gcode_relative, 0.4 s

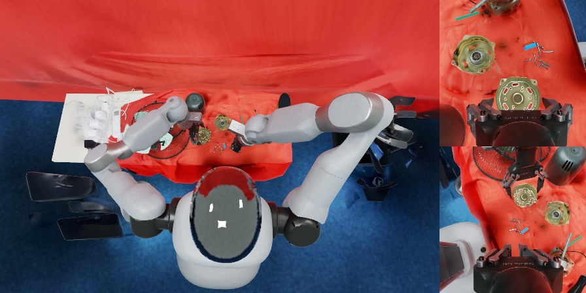R 326 -28 159, 9 27 -96, 94 -34 0, 15. L 419 116 15, -3 -34 -94, -100 8 0, 93. Camera -33 10 1287, 30 1 -95, 5 -100 0

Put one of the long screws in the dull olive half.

T1 G91 G1 X0.0 Y0.0 Z0.0 A0.0 B0.0 C0.0 S14.1
T2 G91 G1 X-0.2 Y3.5 Z8.4 A0.0 B0.0 C0.0 S99.5
